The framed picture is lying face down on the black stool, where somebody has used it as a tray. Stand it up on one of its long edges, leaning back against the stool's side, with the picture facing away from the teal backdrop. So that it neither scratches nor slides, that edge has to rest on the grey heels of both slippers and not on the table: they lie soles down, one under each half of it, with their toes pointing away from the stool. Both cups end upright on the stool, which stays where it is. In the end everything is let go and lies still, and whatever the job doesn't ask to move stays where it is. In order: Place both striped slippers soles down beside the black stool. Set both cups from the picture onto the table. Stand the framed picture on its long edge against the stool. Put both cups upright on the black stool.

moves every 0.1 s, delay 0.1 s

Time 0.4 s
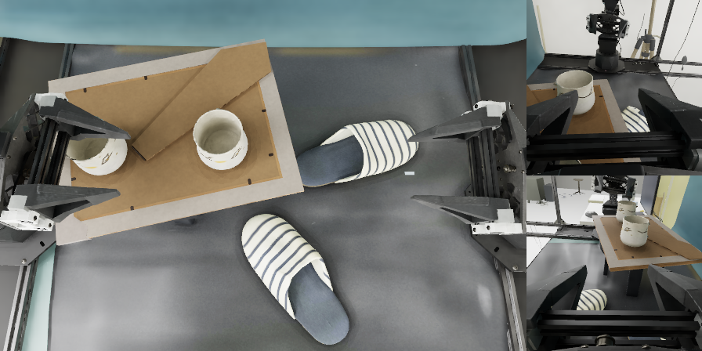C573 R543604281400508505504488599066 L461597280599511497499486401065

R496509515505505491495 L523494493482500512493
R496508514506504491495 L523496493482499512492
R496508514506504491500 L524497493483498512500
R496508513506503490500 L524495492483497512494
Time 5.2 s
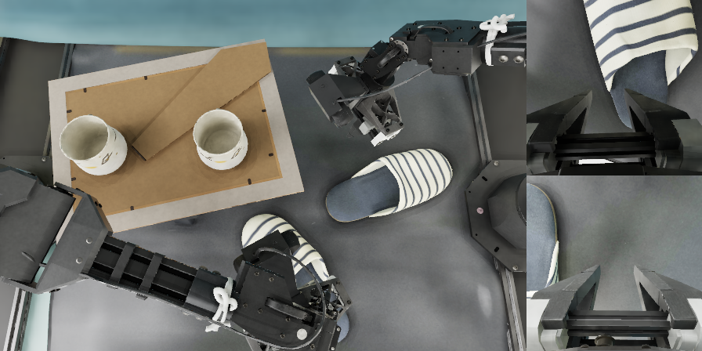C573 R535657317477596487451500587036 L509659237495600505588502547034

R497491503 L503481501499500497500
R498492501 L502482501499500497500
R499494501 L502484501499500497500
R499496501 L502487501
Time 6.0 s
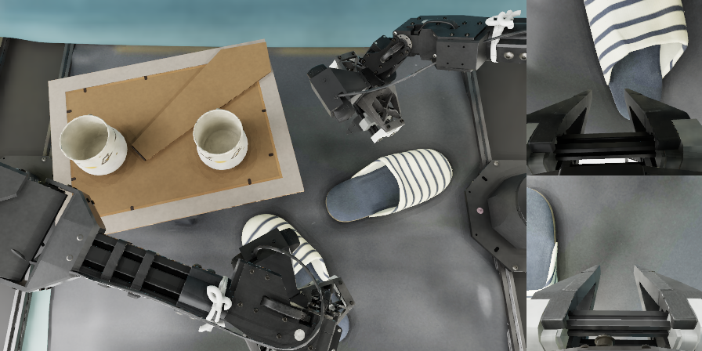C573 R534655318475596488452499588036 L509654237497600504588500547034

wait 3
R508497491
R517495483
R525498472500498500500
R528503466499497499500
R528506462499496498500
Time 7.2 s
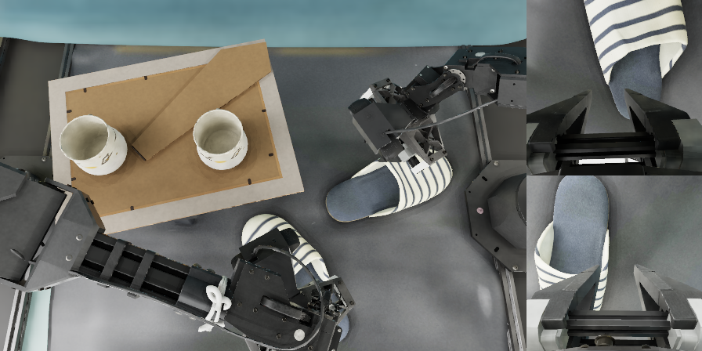C573 R547652303474596487448498586036 L509654237497600504588500547034

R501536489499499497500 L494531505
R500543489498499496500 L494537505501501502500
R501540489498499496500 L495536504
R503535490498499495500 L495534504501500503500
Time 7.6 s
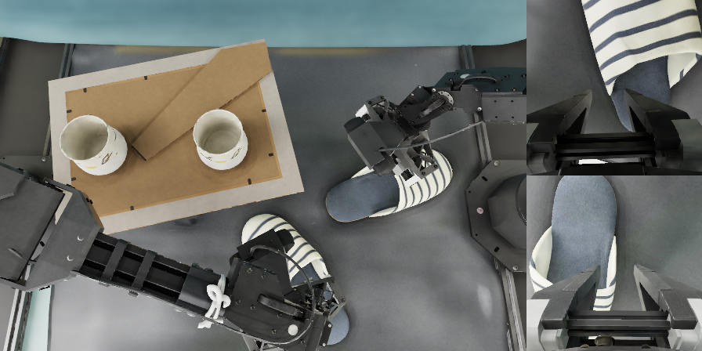C573 R546663300475596486448498586036 L508662238498600504589500546034

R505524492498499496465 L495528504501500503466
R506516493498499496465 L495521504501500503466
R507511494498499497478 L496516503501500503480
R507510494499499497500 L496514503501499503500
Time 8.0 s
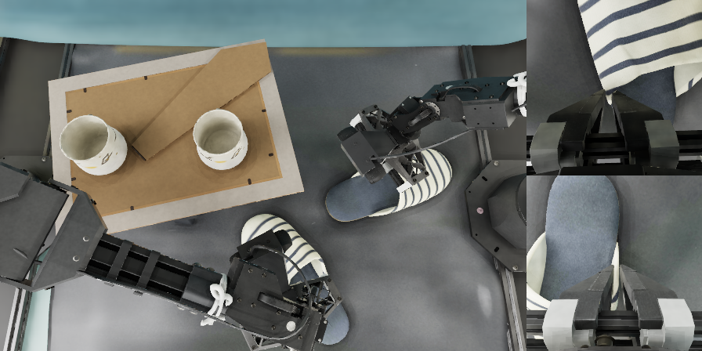C573 R546666300475596486448499586004 L508666238498600504589500546004

R507510494499499497500 L496514503501499503500
R508510494498499496500 L496514503501500503500
R506508495499499496500 L496513503501500503500
R506500496499499497498 L497505502501499503498
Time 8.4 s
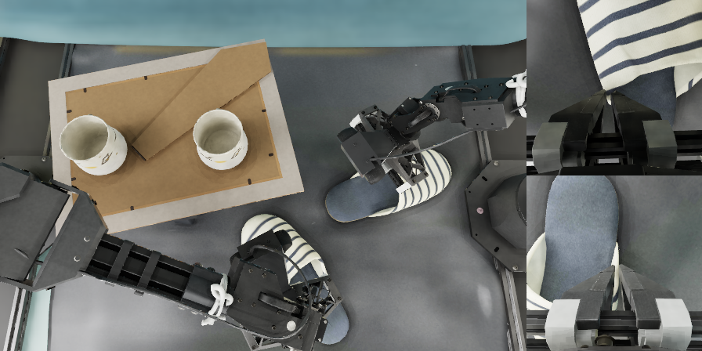C573 R546667300475596486449499586003 L508666238498600504589500546002

R507493497 L498495501
R508482499499498498498 L499483500501500501498
R506473503500499500498 L502472499
R501470506 L505467497
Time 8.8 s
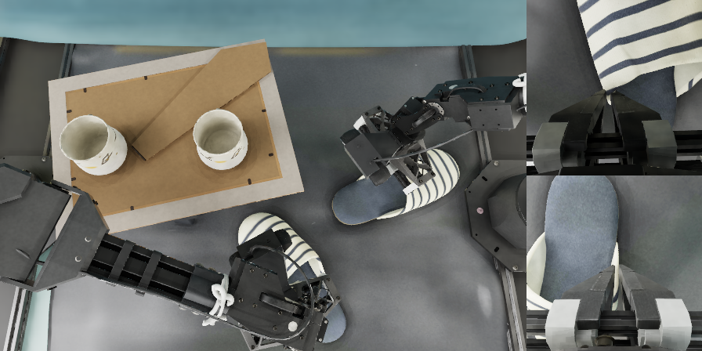C573 R549663298479596484446502584003 L506664239494600506589503546002

R499473508501501503499 L507465496499500496499
R498482507 L506473497499500496499
R497489506 L505478496499500496499
R497494505 L506480496499500496499
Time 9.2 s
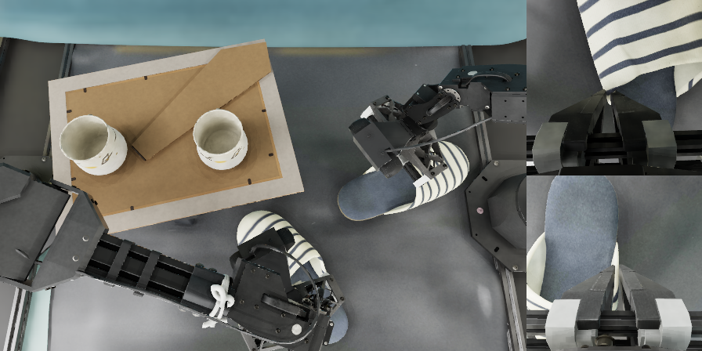C573 R549657299478596484446501584002 L507661239493600506589503546002

R497495504 L506482497499500496499
R497495504 L505483497499501496499
R498497504 L505483496499501496499
R498498502 L504485497499500496499
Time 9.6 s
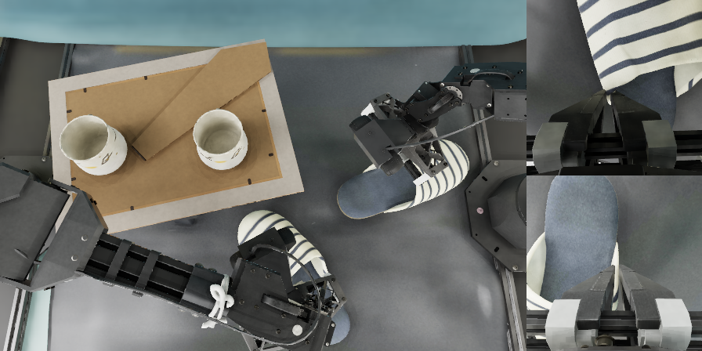C573 R549656300477596485447500585002 L507658239495600506589502546002

R498499502 L502490498
R499499501 L501495499
R500500500
hold
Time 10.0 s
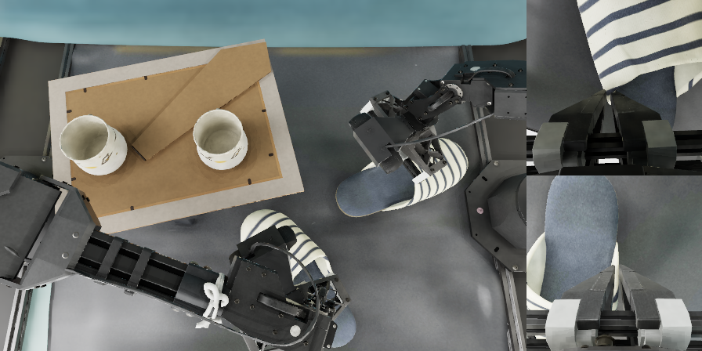C573 R548656300476596485447500585002 L508656238497600505589500546002

L499502499
hold
hold
hold
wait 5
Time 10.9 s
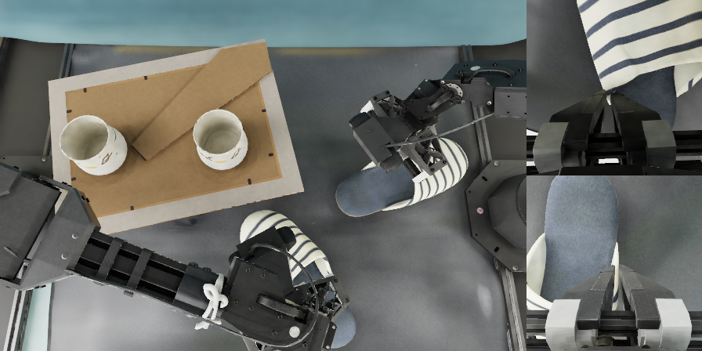C573 R548656301476596485447500585002 L508656238497600505589500546001

hold
R496498498500506499499 L489498497499505500499
R491495497500511498499 L477497494498511500499
R487493496501512498499 L467495491498515500499
R485492494501511498499 L461496489498517500499
R487494495501509499499 L466498490498515500499
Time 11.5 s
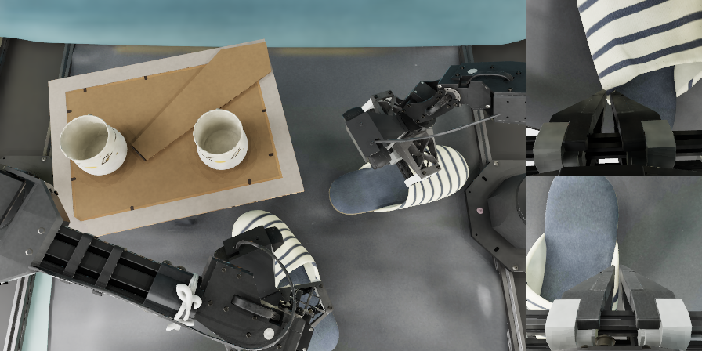C573 R546655300477597489462502592002 L498654236498600504595500532001

R486495495501509499499 L465498490498515500499
R486496494501511498499 L463499491498517500499
R486496494501510499499 L467499493499515500499
R486497491501511498499 L469500492499513500499
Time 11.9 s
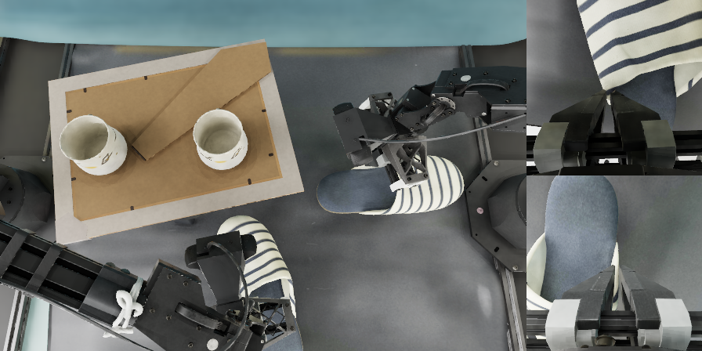C573 R543653298477597492476502597002 L486652234500600501599500514001

R484497490501513498499 L470501493499513501499
R481498487501515498499 L480503495499521501499
R481498486501515498499 L490505498500528501499
R481499485502515498499 L497506500501539502499
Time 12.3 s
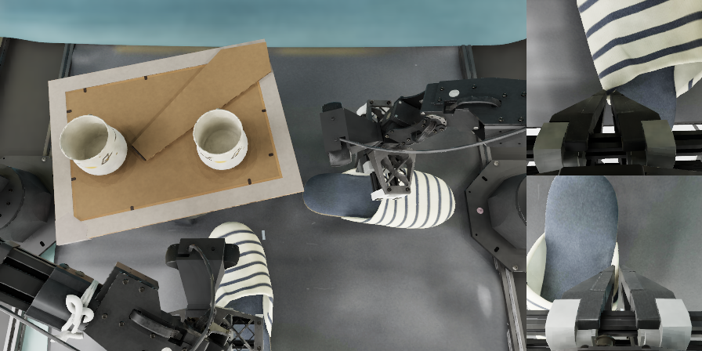C573 R538652295479598497497502600002 L479651232501600500599499489001

R482499484502515499499 L499506501501547502499
R482500481502515499499 L500506501502552502499
R482499480502516500499 L501505501502553501499
R482500479502515501499 L501505500502553501499
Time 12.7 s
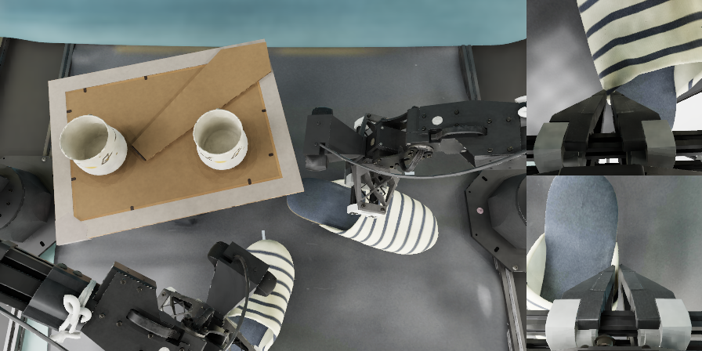C573 R534652290480598502517501599002 L479651232500600500579500439001

R482500478502515501499 L501506500502553501499
R482501477503515502499 L501505500501554501499
R482501475503515502499 L501506499501554502499
R483502474503515503499 L501506500501553502499
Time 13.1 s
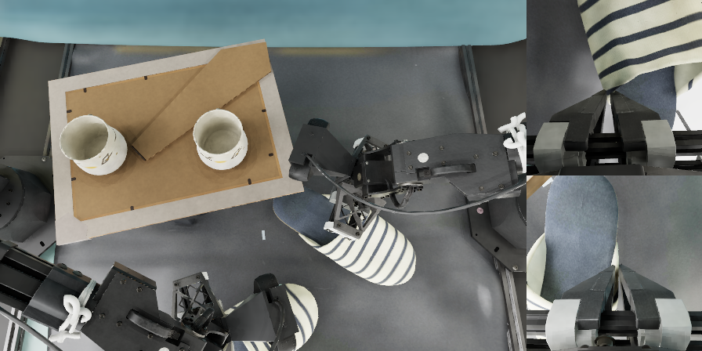C573 R529652281480598509542500591002 L479651233499600500513501401001

R484501473502514504499 L501506499502553501499
R484501472502514504499 L502505499501553501499
R484502473502515503499 L502506499501554501499
R483503473502515502499 L502506498501554501499
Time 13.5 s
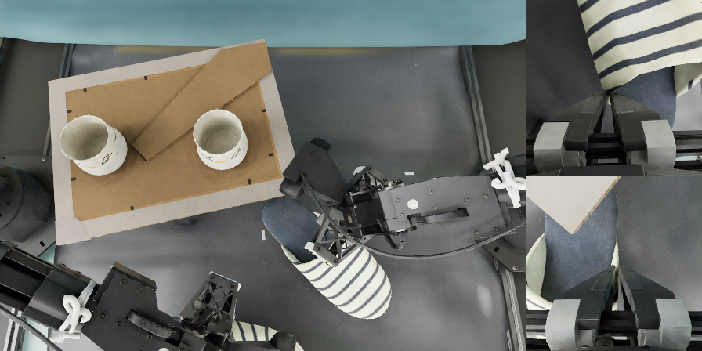C573 R525653274479597514559501581002 L479651233498600502454501411001

R483503474502515501499 L502506498501553501499
R484503474502515500499 L502505498501544501499
R484503474502515500499 L501505497500535501499
R484503474501515501499 L493507500499525501499
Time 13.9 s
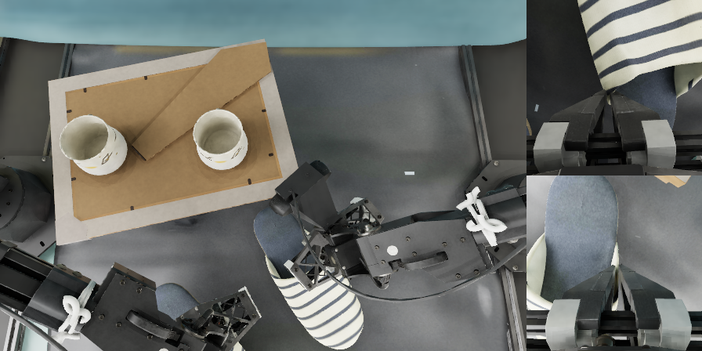C573 R520654265482597519575501566002 L479651233499600503411500454001

R484502474501515501499 L484509503498519502499
R484502475501516501499 L474510506497517502499
R484502474502516501499 L470510507496518502500
R484501473502516501499 L467511508496519502500
